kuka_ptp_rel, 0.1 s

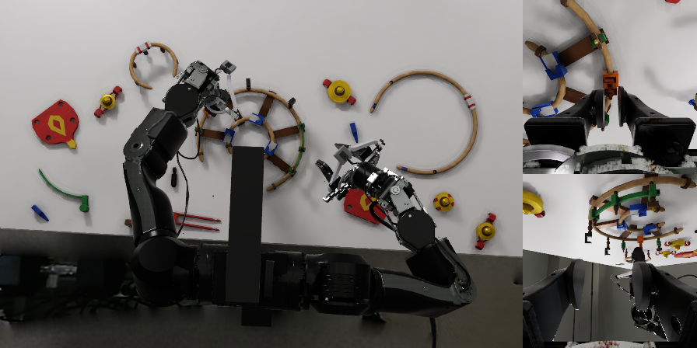R joints -1 54 -23 111 44 24 -28, 273 -147 160, 53 61 -59, -75 66 0, 50. L joints -58 -15 70 43 -57 -10 72, 397 133 54, 1 1 -100, 55 83 2, 15. Camera 10 -17 1560, 15 1 -99, 7 -100 0

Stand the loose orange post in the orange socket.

R: GRIP(50.4)
L: PTP_REL {A1 0.03, A2 0.18, A3 0.04, A4 -0.48, A5 0.07, A6 -0.20, A7 -0.25}
L: GRIP(0.0)
